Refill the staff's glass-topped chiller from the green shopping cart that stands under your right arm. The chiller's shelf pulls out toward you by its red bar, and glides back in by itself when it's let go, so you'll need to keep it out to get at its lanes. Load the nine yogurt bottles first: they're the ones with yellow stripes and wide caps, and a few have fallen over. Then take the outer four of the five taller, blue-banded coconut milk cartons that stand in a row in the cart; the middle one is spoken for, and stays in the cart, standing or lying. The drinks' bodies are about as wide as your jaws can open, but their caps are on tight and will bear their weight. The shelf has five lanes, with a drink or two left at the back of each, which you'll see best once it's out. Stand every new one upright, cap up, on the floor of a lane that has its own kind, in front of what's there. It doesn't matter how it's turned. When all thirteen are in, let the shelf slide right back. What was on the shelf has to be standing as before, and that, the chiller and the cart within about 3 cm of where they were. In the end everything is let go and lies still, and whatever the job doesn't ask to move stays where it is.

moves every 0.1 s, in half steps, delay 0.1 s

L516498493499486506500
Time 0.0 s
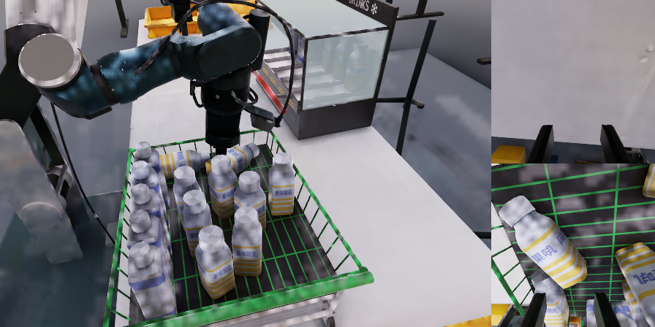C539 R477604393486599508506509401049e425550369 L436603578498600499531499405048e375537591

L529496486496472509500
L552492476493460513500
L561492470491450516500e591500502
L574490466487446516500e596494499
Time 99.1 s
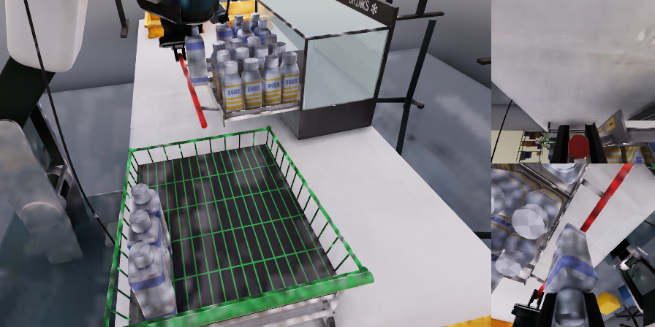C539 R459567474485598515428499431026e473521402 L439610532514582444597500525015e368548582

R464498627
R466498628
R466498628
R474498615e483474613
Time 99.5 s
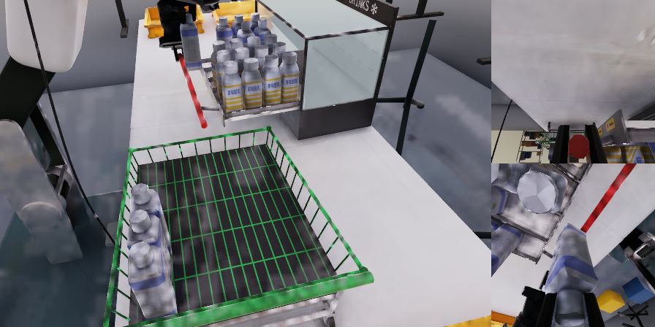C539 R452567500485598514428500430026e475520429 L439610532514582444597500525015e368548582

R485500605e478470596
R525506577
R556512554
R569514532
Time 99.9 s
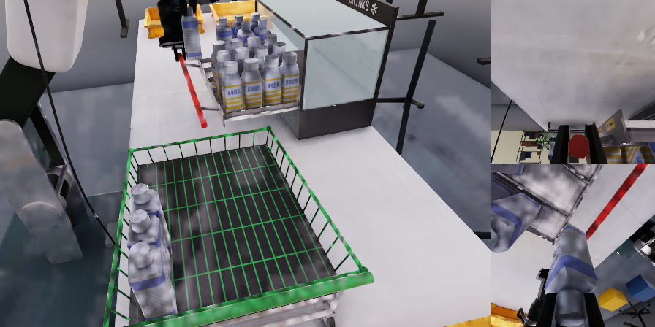C539 R451568517485598515429500429026e472517446 L439610532514582444597500525015e368548582

R558510524
R532504513
R509500506
hold
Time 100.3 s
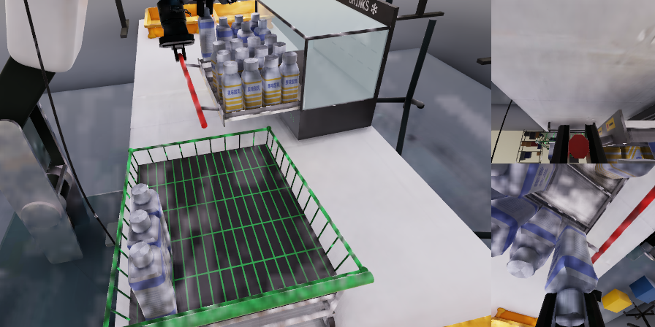C539 R463570522485598514428500430026e470516449 L439610532514582444597500525015e368548582

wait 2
R502516502
R504536503502498500490
R504542501
R502534500
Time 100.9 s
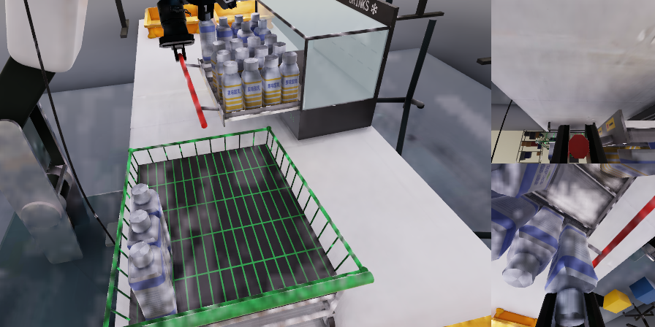C539 R464574523485598515429500429026e470518449 L439610532514582444597500525015e368548582

R500522500
R500514498
R500504500500500500514
R500500500500500500510
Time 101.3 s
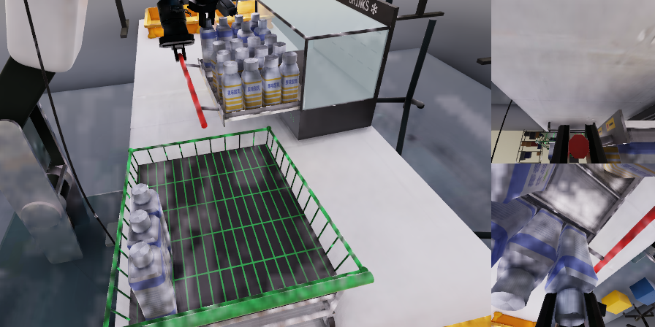C539 R464578523485598515429500429027e470520449 L439610532514582444597500525015e368548582

R500500500500500500508e502488500
Re502488498
R503502496
hold
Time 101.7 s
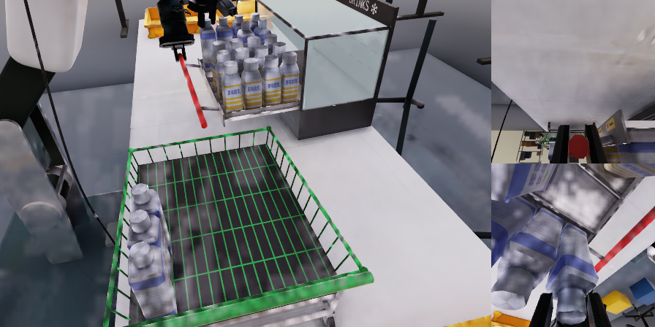C539 R464578523485598515429500429035e470519449 L439610532514582444597500525015e368548582

hold
hold
hold
hold
hold
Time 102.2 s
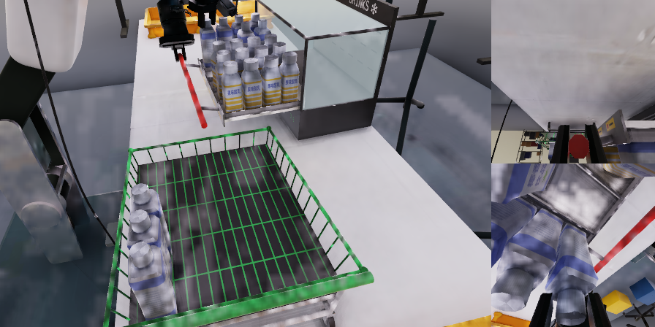C539 R464578523485598515429500429035e470518449 L439610532514582444597500525015e368548582

R503472495
R506446489
R514432454499500496507
R516434420497500495507
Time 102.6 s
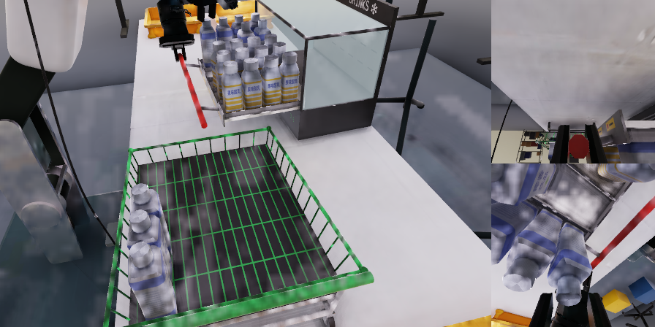C539 R465571520485598514429500429037e472515446 L439610532514582444597500525015e368548582

R522452392495500495510
R522468380495500493506
R522484372493500493500
R522492372493500494500
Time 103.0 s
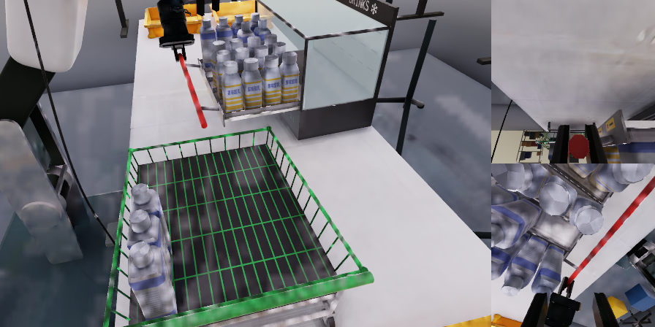C539 R469563498490599511429501429046e476510427 L439610532514582444597500525015e368548582

R522498370493502494500
R522500370493500493500e484474380
R521500369493500493500e473468380
R521502369493502494500
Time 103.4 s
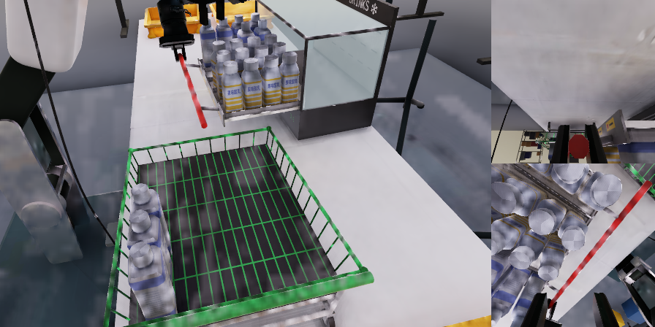C539 R473562471495600506430501429047e475507403 L439610532514582444597500525015e368548582

R521502369493502494500
R522500372493500493500
R514502370493502494500
R508502369493502494500
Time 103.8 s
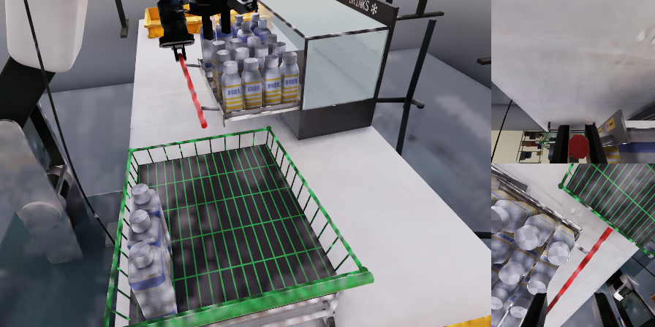C539 R477562444499600501430500429047e464501381 L439610532514582444597500525015e368548582

R499502367493502494500
R492502368495504495500
R480504369495504495500
R471504370493504494500
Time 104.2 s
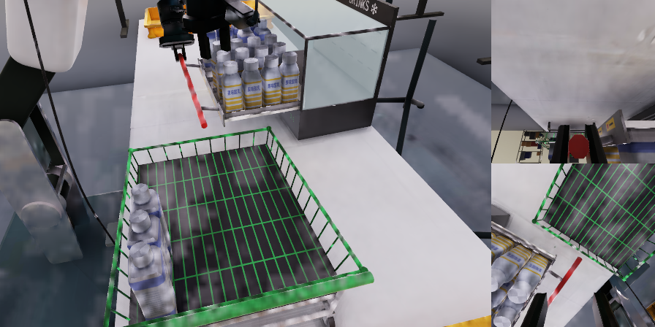C539 R477562418504600498429501429047e444489364 L439610532514582444597500525015e368548582

R461506370493504496500
R455506370495506497500
R451506372494506499500
R450504374494506499500e406432530
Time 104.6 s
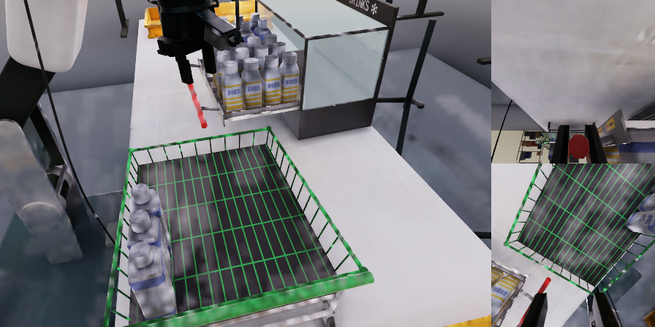C539 R471563395507600495429501430047e421475360 L439610532514582444597500525015e368548582

R452504374495506497500e419444535
R451504370493508496500
R450506374495508497500
R452506374495506497500
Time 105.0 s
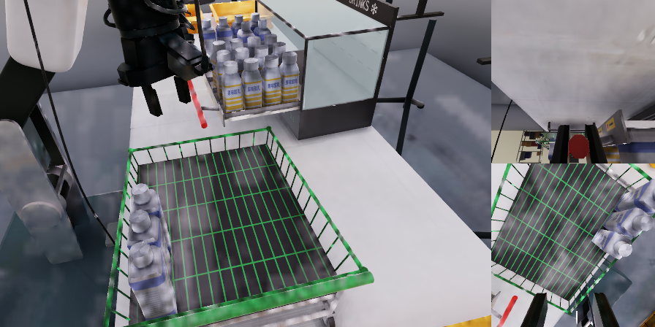C539 R460564366510599490428500431047e403464366 L439610532514582444597500525015e368548582

R452506374495506497500
R454506376497506495500
R467530399497506495500
R482552419495506495500
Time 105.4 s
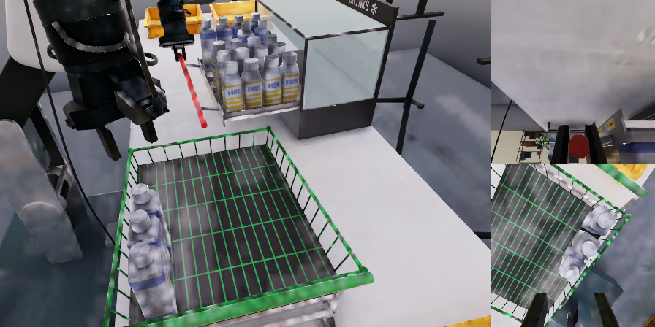C539 R451566342512598487426501433047e396465366 L439610532514582444597500525015e368548582

R495562456
R504560480496500499500e558510485
R505536497e544500495
R495512497
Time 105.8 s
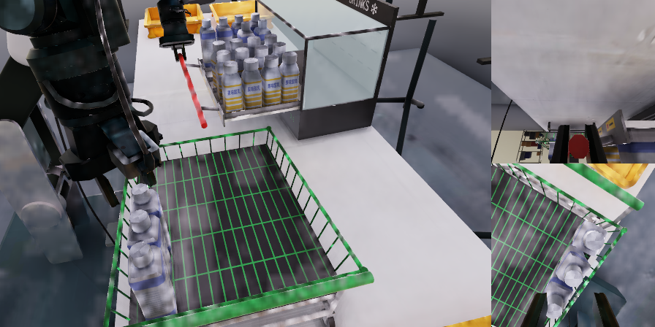C539 R451577333515598485425501434047e402469363 L439610532514582444597500525015e368548582

hold
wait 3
R503526496500514500500
R504550493500526500500
R501560494502516502500
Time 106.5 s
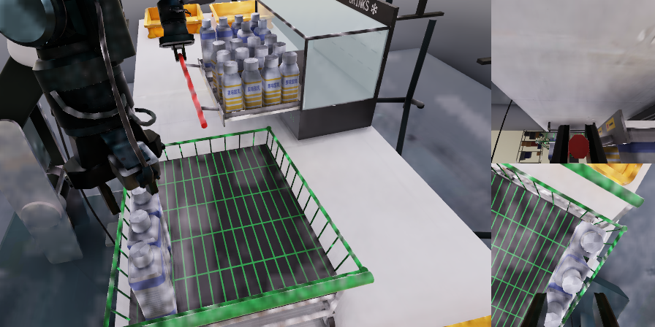C539 R451581333514598483420501440047e407470362 L439610532514582444597500525015e368548582

R499558494e565522493
R499540496e553512499
R495524497
R500506498500502500460
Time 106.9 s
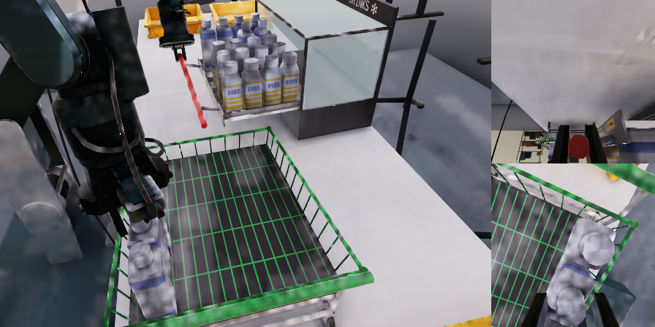C539 R451591332512598483417500444047e417473360 L439610532514582444597500525015e368548582

R502500500500502500460
R502498500500500500467
R502498500500500500475
R502498500500500500475
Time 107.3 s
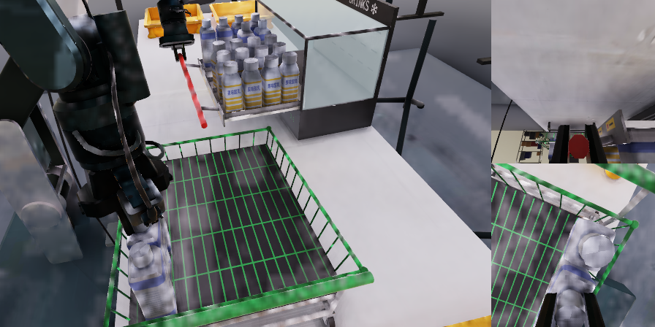C539 R451592332512598483417500444026e418474360 L439610532514582444597500525015e368548582

R502498500498500500475
R502470498
R500442500
R505406497500500498490
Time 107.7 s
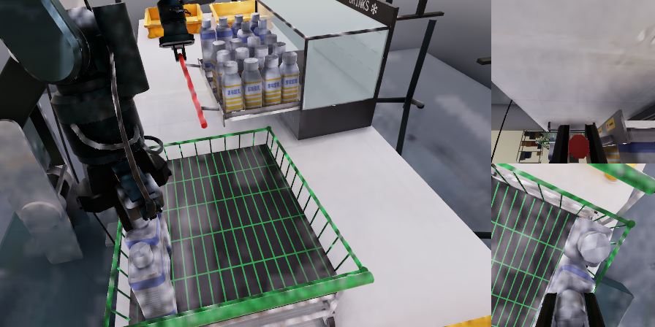C539 R451590332511598483417499444026e417472361 L439610532514582444597500525015e368548582

R506384499
R509372498500498498490
R508370500e441458539
R513378509498492498490e453464539
